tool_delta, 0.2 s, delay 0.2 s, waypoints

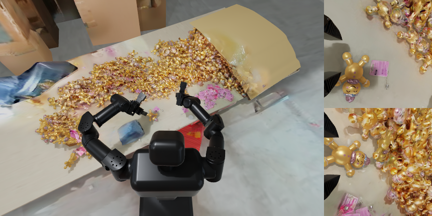R 166 1278 869, 16 73 66, 98 -1 -22, 64. L -165 1255 692, 26 91 34, 79 0 -61, 55. Camera 1346, -1 87 50, 100 1 0

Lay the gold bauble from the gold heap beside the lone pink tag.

R508494507496506507504 L474492486501503498501
